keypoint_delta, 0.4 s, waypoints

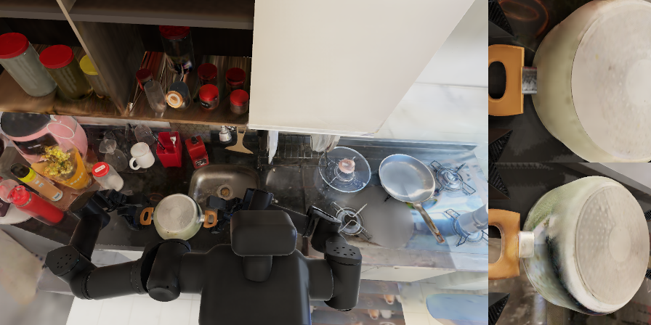R -144 1252 412, -64 76 3, 5 0 100, 103. L -415 1257 419, 41 91 -2, -5 0 -100, 103. Camera 1271, 2 87 49, 100 -2 0

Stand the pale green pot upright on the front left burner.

R498509500501501500500500500 L502509501500501502499500502
